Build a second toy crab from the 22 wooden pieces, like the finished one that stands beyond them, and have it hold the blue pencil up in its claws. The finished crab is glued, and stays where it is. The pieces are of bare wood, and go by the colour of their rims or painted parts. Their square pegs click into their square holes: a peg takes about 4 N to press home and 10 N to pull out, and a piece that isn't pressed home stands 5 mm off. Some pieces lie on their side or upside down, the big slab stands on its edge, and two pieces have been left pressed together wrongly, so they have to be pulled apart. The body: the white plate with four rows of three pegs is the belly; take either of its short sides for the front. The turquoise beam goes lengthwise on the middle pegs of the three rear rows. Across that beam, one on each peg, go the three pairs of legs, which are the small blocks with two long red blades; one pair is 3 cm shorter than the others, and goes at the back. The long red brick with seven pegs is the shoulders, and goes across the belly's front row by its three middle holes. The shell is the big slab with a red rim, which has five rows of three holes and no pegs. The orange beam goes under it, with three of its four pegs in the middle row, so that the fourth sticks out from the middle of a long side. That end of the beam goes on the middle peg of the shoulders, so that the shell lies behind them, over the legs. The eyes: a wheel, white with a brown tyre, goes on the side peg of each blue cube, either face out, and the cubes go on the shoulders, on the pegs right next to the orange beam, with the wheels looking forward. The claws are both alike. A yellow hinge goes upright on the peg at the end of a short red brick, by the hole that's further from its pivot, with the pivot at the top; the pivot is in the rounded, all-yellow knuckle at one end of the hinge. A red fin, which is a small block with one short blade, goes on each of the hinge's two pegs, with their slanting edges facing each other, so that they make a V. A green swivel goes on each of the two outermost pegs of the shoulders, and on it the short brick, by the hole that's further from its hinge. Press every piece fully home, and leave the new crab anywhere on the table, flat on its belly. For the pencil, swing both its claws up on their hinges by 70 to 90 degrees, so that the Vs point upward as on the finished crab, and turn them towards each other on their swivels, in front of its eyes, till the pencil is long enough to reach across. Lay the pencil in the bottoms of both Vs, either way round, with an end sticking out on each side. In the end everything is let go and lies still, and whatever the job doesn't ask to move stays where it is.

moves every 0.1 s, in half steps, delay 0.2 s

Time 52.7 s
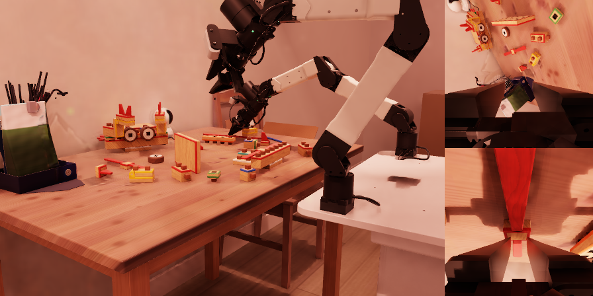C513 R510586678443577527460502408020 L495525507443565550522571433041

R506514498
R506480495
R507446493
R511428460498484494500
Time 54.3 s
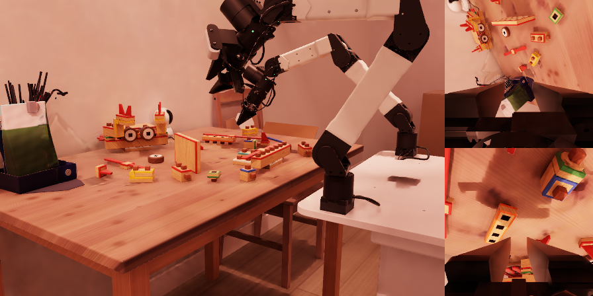C513 R518570645448585499507503400020 L495525507443565550522571433041

R502468434499468506500
R501470433499466508500
R504472428499466508500
R504472433499468508500
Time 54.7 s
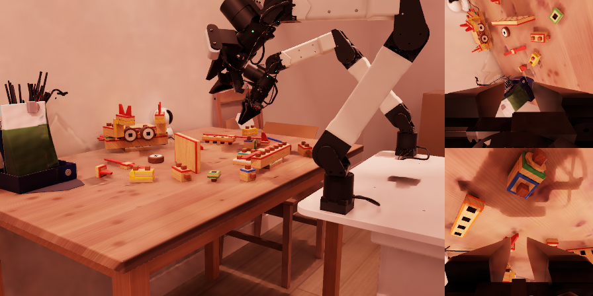C513 R520568633450586487528502404020 L495525507443565550522571433041

R503472429499468508500
R505474425497466507500
R502476432496468508500
R503478429495468511500
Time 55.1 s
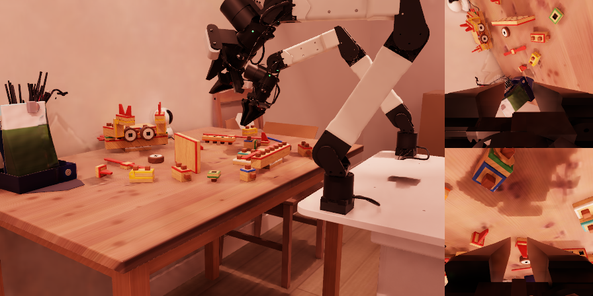C513 R522567620454586477546501411020 L495525507443565550522571433041

R506480426495468511500
R504478430495470511500
R503480429495468511500
R506484426495466511500
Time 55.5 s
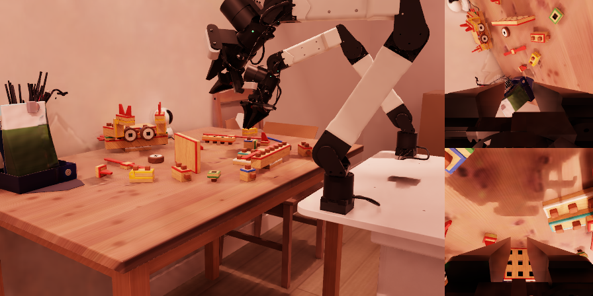C513 R524568608458585467561500421020 L495525507443565550522571433041

R506486426493468510500
R504488428493470510500
R503490436494472512500
R502490442494474512500
